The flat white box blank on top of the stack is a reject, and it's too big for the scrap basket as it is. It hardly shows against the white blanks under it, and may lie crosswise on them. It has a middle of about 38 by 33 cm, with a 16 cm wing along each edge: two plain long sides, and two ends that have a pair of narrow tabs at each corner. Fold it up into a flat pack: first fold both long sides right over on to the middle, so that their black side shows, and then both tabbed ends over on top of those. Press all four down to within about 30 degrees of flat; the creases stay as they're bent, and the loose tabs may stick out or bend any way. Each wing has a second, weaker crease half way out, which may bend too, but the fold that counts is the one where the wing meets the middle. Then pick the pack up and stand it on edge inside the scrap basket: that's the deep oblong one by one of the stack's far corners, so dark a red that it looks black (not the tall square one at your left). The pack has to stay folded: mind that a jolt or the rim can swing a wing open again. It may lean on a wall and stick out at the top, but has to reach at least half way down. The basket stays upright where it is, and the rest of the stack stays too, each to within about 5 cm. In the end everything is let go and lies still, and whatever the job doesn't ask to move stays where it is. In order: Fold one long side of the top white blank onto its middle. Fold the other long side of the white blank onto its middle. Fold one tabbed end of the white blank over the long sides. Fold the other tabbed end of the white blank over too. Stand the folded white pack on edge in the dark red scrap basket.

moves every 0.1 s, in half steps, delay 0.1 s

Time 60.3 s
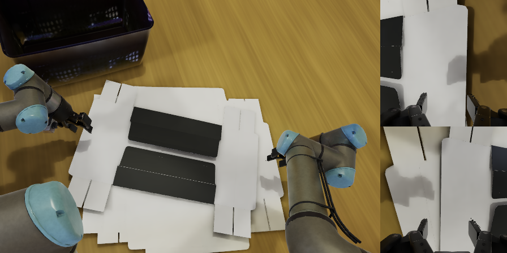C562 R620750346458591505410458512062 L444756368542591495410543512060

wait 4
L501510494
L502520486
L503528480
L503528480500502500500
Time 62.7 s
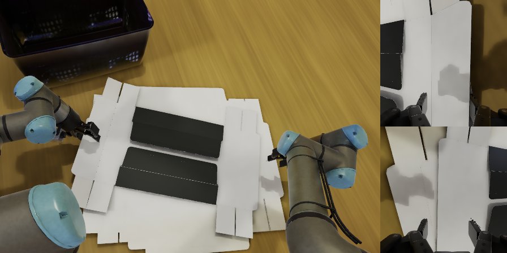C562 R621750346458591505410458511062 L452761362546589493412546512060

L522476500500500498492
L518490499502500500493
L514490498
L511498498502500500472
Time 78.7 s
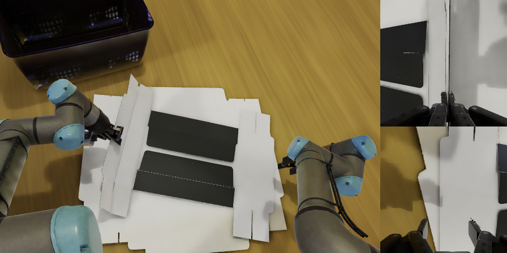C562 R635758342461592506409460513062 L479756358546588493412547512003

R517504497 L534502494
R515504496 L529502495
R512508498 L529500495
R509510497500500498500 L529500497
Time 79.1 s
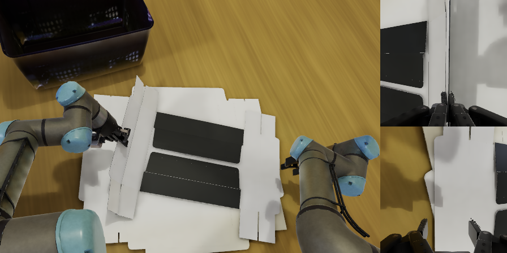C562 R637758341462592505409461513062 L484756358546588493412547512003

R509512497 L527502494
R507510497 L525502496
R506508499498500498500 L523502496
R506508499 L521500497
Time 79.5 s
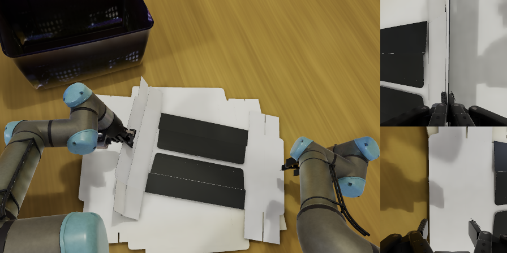C562 R639759341463593505408462513062 L489756357546588493412547512003

R504506499 L515502496
R500510500 L509502497
R500514500
R498518500
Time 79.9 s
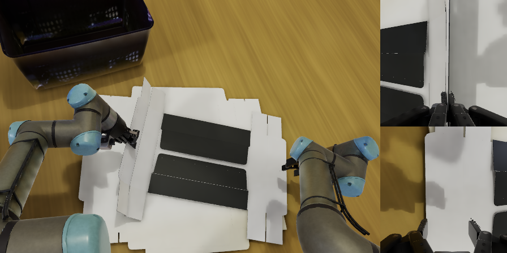C562 R639761341464593505408463513062 L491756357546588493412547512003

R498518498500498498500
R498516498
R498514498
R498512500
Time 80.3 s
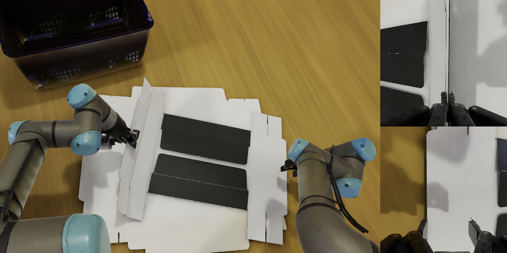C562 R639763341464593505408464513062 L491756357546588493412547512003

R498512500
R498512500498500498500
R498512498
R498510498
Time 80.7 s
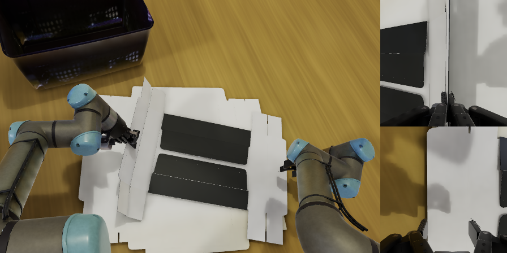C562 R639764341465594505407465513062 L491756357546588493412547512003

R498510498
R498510498
R498510498
R498508498
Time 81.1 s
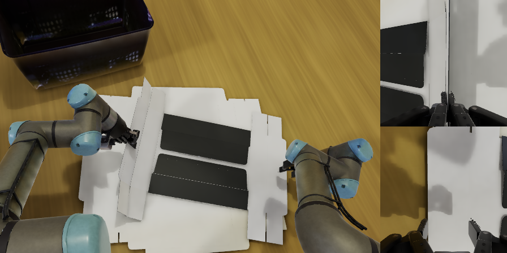C562 R639765341465594505407465513062 L491756357546588493412547512003

R498510498
R498510500
R498510500
R498510500
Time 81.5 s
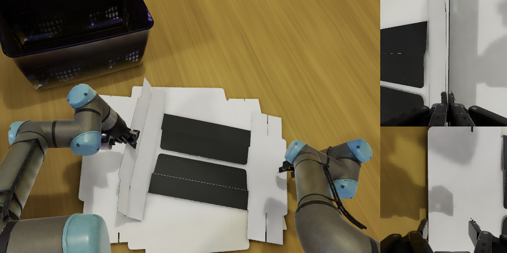C562 R639766341465594505407465513062 L491756357546588493412547512003

R498510498
R498510498
R498506498
R498504498
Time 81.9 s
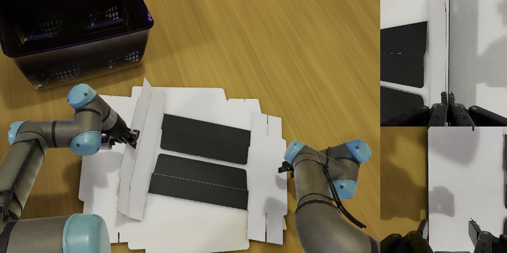C562 R639767341465594505407465513062 L491756357546588493412547512003

R498504498
R498504498
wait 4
R500502500
R500504500
R500506500
R500506500
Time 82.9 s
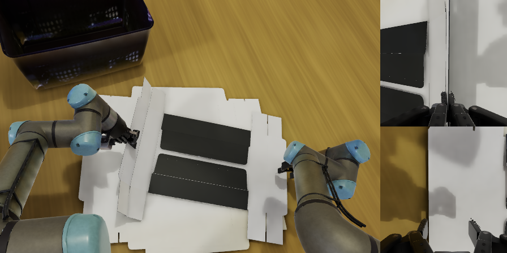C562 R639768341465594505407465513062 L491756357546588493412547512003

R500506500
R500506500
R500506500
hold
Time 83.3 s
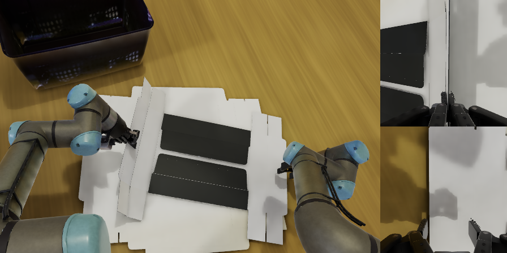C562 R639769341465594505407465513062 L491756357546588493412547512003

R502504500
R502504500
R502506500
R502504500
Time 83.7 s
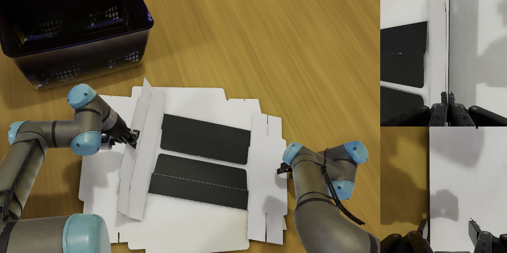C562 R639770341465594505407465513062 L491756357546588493412547512003

R500504500
R500504500
R500506500
R500506500
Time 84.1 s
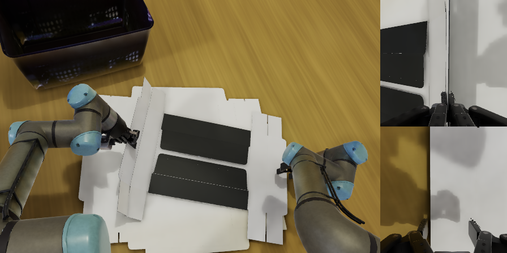C562 R639771341465594505407465513062 L491756357546588493412547512003

R500504500500500502500
R500504500
R502504500
hold
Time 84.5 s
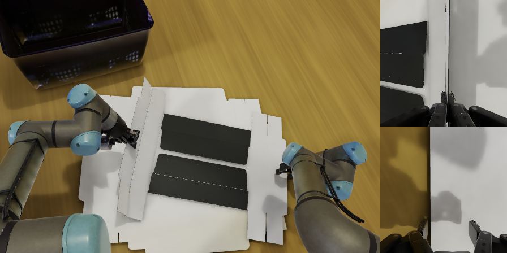C562 R639772341465593504407464513062 L491756357546588493412547512003

R502504500
hold
R502504500
hold
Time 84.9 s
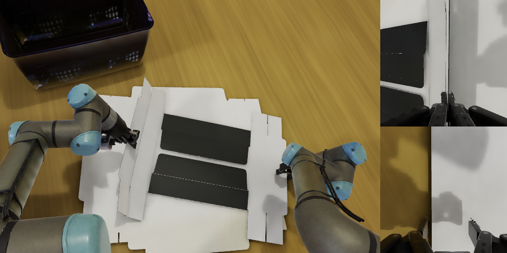C562 R639773341465593504407464513062 L491756357546588493412547512003

R500504500
R500504500
R500504500
R500504500
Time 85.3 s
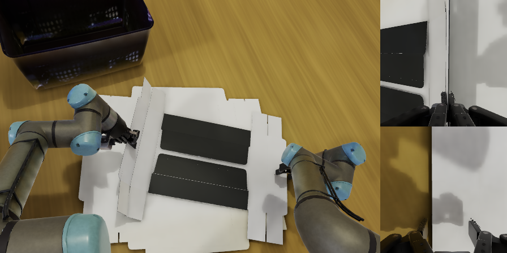C562 R639773341465593504407464513062 L491756357546588493412547512003

R500504500
R500504500
R500504500
R500504500
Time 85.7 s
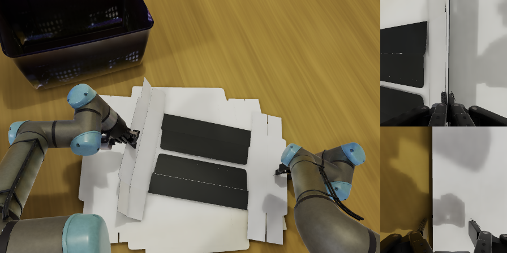C562 R639774341465593504407464513062 L491756357546588493412547512003

R500504500
R500504500
hold
R500504500
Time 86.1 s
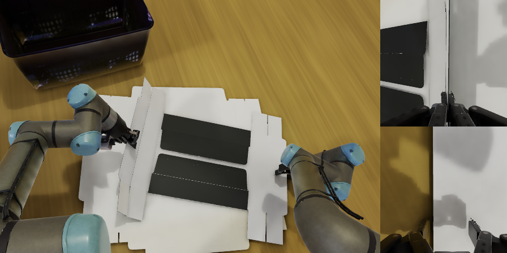C562 R639775341465593504407464513062 L491756357546588493412547512003

R500504500
R500500500
hold
R500498500
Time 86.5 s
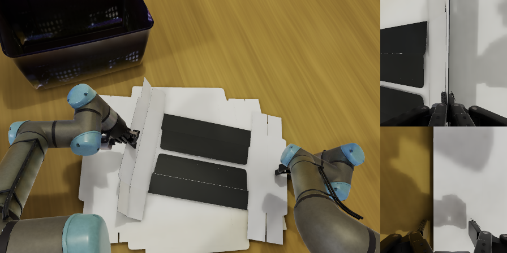C562 R639775341465593505407464513062 L491756357546588493412547512003

R500496502
R500494502
R502496502
R502496502
R502496502
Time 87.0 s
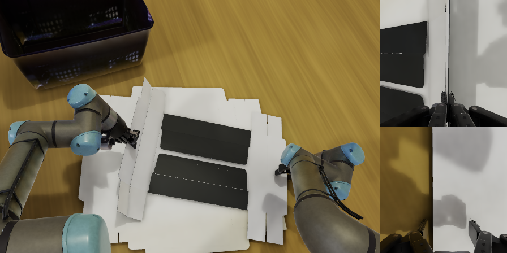C562 R639774341465593504407464513062 L491756357546588493412547512003

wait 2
R502496500 L506490499501500504497
R502496498 L512480498503500509497
R502496498 L516470499502500512497
L514472502502500512497
L516472501502500512497
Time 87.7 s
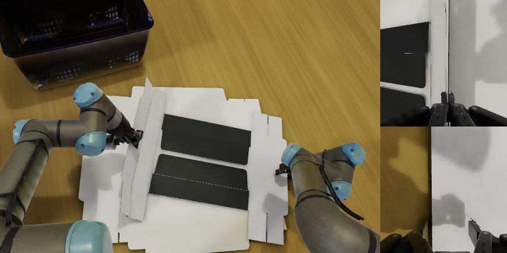C562 R639774341465593504407464513062 L493754356542591494410542512003

L518474499504500513497
R498500500 L520470499504500513497
L516474501504500513497
L518474501504500513497
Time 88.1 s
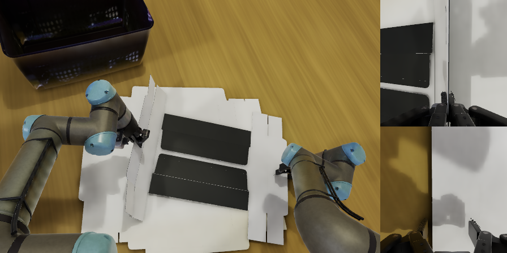C562 R639774341465593505407464513062 L496750355534594495407534513003

L520476499504500513497
L524476500502500512497
R498500500 L520478499502500512497
L520480499502500511497
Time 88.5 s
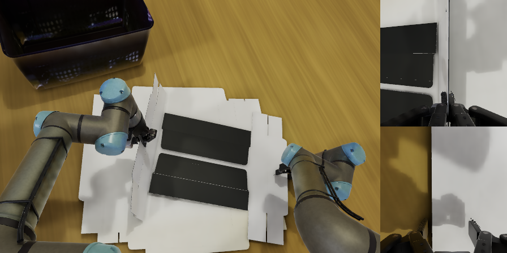C562 R639774341465593505407464513062 L501746355525597496404526513003

R498500500 L518484499502500511497
L518484501503500509497
L516486501503500509497
R498498500 L514490500503500507497
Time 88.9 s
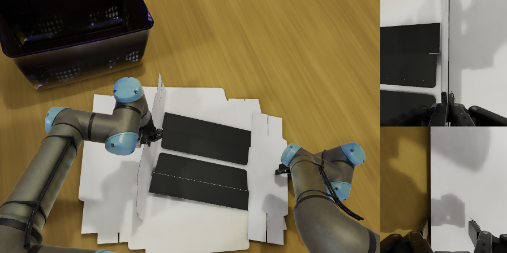C562 R639774341465593504407464513062 L504744355519598497403520513003

R498500500 L514490500503500507497
L510490500
L510492502501500504497
L510494502501500504497
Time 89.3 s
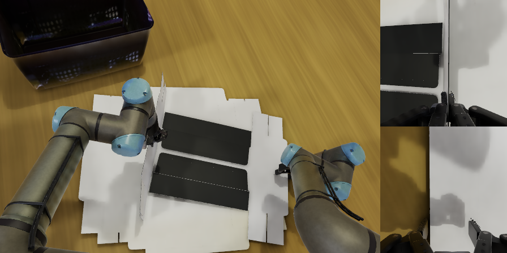C562 R638774341465593505407464513062 L506743354516599497402516514003

L512494502501500506497
L510496500
L508496501501500504497
L506496501
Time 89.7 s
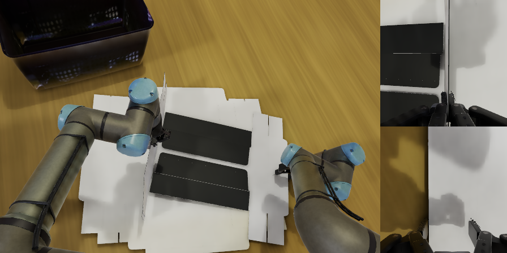C562 R638774341465593505407464513062 L508742354513599498402513514003

L506496501501500504497
L506496501
L506496501
L506498501502500502497
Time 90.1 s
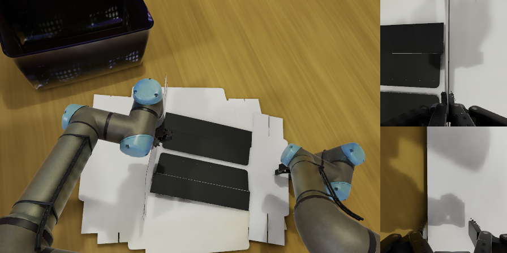C562 R638774341465593505407464513062 L509742354511599498402511514003

L506496501
L506496503501500504497
L506496503
L506498503
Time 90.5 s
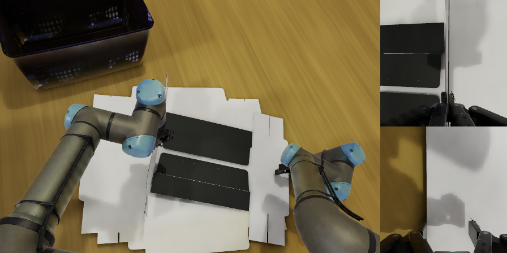C562 R638774341465593505407464513062 L510742354509600498401509514003

L504498501502500502497
L506496501
L506496501501500504497
L506496503
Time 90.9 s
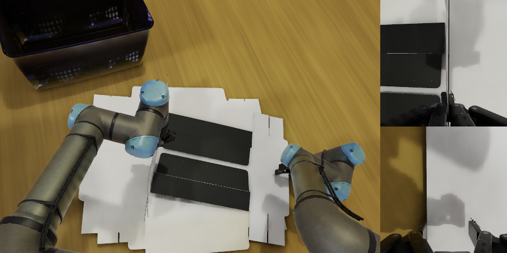C562 R638774341465593505407464513062 L511742354508600498401508514003

hold
hold
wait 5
R498496502502500502500
R494494501
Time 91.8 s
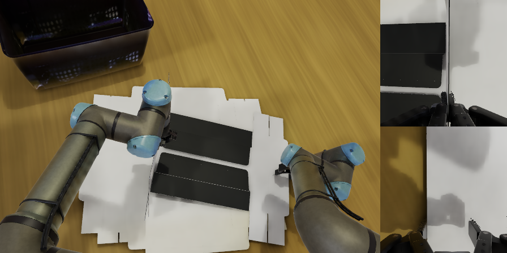C562 R638774341464593505408464513062 L511742354507600499401507514003

R492488501
R492486501
R491482503
R491482503
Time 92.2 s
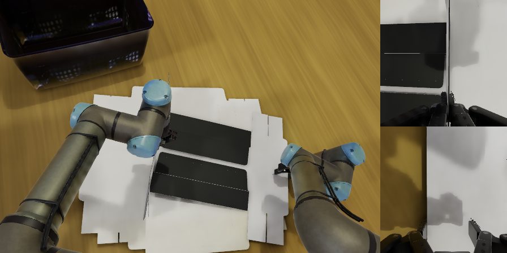C562 R637772341464593505408463513062 L511742354507600499401507514003

R491480503
R491478503
R489478502
R489476502
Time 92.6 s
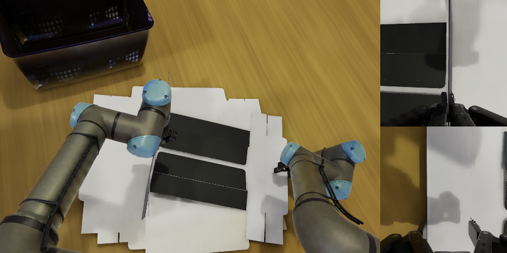C562 R635769342464593505408463513062 L511742354507600499401507514003

R492484501
R496492499
R500498500
R502496502
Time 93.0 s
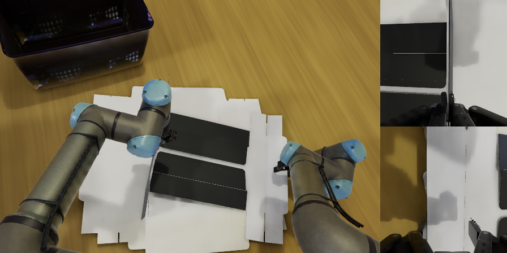C562 R634767342464593505408463513062 L511742354507600499401507514003

R502496502
R502496502
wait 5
R494488501501500506500
R488476500502500511500
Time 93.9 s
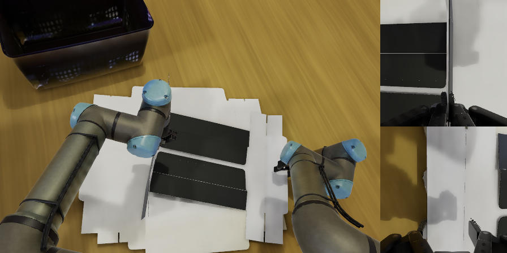C562 R634767342463593505408463512062 L511742354507600499401507514003

R484466501502500512500
R484468501502500511500
R479470503500500510500
R477472502501500508500
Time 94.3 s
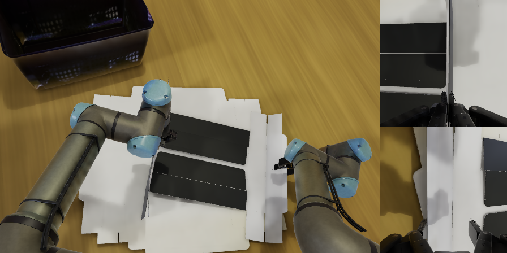C562 R631761342457590506411456512062 L511742354507600499401507514003

R481488503501500504484
R487502504502500502484
R492514501500500502485
R492514499
